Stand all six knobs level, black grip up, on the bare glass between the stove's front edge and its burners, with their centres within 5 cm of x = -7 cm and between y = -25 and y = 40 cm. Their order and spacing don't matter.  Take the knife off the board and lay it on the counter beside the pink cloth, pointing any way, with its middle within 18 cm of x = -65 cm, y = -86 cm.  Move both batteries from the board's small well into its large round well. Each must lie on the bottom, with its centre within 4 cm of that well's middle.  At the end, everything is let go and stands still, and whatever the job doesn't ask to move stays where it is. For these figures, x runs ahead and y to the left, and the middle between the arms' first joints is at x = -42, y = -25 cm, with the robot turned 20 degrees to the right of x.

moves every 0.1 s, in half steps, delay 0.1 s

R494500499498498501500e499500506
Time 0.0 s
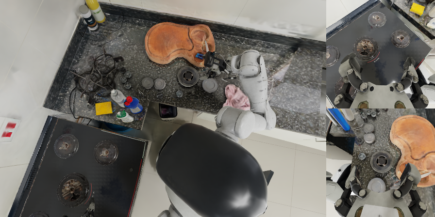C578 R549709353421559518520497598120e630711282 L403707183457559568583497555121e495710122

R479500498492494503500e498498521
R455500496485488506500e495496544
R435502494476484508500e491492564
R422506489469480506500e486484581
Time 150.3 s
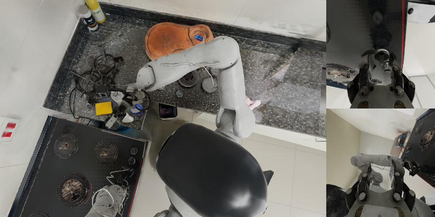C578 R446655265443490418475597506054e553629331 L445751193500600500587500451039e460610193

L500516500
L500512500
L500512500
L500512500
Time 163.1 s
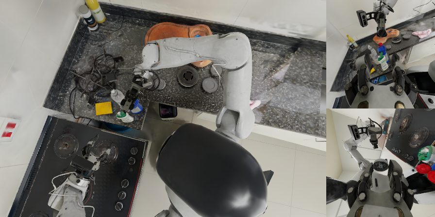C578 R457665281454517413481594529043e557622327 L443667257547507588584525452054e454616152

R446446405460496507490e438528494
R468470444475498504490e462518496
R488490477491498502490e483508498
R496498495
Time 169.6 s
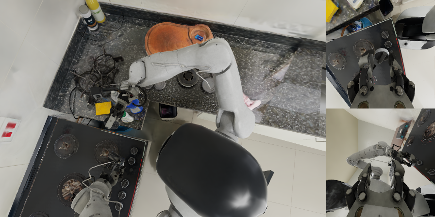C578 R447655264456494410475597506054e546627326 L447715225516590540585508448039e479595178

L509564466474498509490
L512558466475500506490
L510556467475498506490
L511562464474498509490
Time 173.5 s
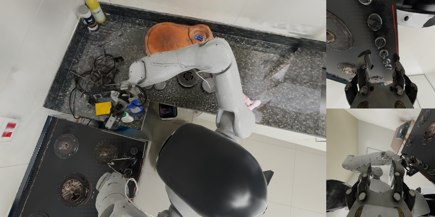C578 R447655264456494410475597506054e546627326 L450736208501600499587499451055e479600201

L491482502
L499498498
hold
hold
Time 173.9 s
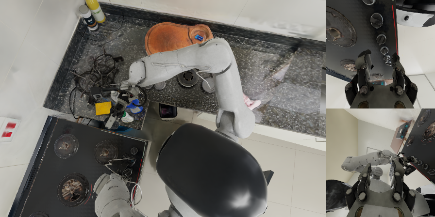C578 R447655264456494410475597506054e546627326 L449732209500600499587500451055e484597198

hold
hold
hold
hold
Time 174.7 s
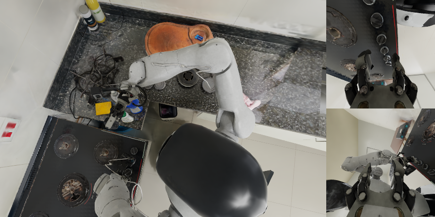C578 R447655264456494410475597506054e546627326 L449732209500600499587500451055e484597198

hold
hold
hold
hold
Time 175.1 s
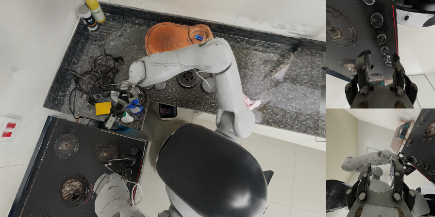C578 R447655264456494410475597506054e546627326 L449732209500600499587500451055e484597198

done
